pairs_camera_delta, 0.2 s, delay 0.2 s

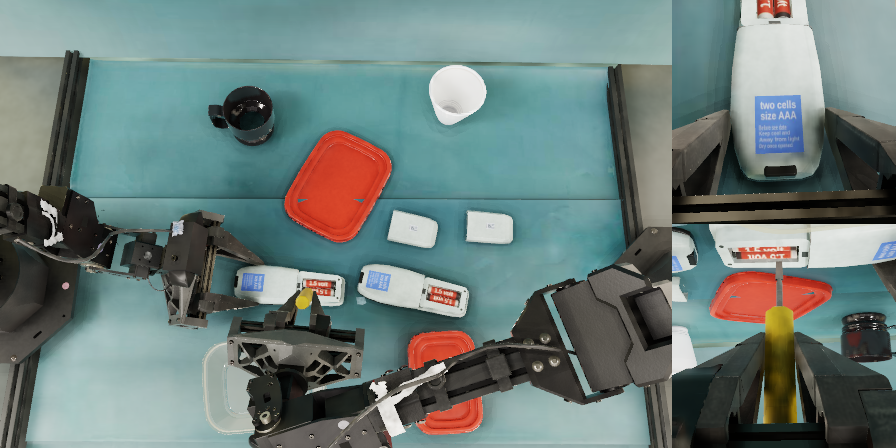R -38 97 747, 8 -48 87, -100 -9 4, 15. L -115 82 830, 81 25 54, -9 95 -30, 52. Camera 835, 0 -29 -96

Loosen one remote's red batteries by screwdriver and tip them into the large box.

R: position x=+3 y=-5 z=-1 rotation rx=+0.9 ry=+0.0 rz=+0.3 grip=-15 | L: position x=-2 y=+1 z=+1 rotation rx=-0.1 ry=-0.4 rz=+0.2 grip=-40
